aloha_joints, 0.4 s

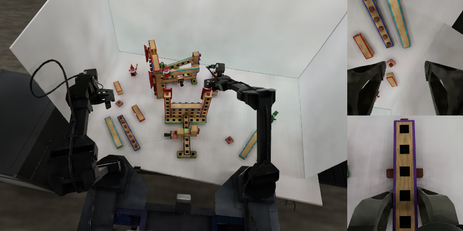R joints 13 44 -5 -17 22 29, 573 -164 25, 50 1 -87, -2 -100 -2, 31. L joints 15 -25 37 4 68 -3, 242 370 254, 13 11 -99, -29 96 7, 55. Camera -197 31 996, 50 3 -87, 7 -100 1
[0.264, -0.430, 0.653, 0.064, 1.192, -0.048, 0.81, 0.235, 0.761, -0.085, -0.303, 0.386, 0.509, 0.46]

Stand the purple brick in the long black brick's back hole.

[0.277, -0.414, 0.647, 0.064, 1.164, -0.064, 0.82, 0.231, 0.750, -0.096, -0.300, 0.376, 0.506, 0.00]
